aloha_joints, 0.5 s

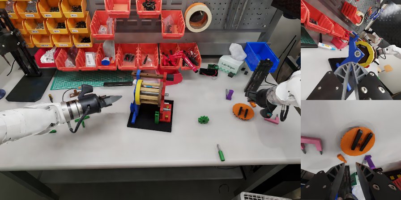R joints 16 -42 -30 -60 -51 -42 17, 676 -371 67, 56 3 -83, 13 98 12, 27. L joints -29 -42 81 -76 -147 -9 -62, 573 218 127, 58 -80 -16, -59 -55 59, 0. Camera 85 38 672, 67 7 -74, 10 -99 0
[-0.505, -0.726, 1.406, -1.320, -2.558, -0.161, -1.089, 0.00, 0.285, -0.731, -0.532, -1.041, -0.884, -0.730, 0.301, 0.33]

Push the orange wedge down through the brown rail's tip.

[-0.505, -0.726, 1.406, -1.320, -2.558, -0.161, -1.089, 0.00, 0.270, -0.801, -0.564, -0.914, -0.970, -0.806, 0.226, 0.32]
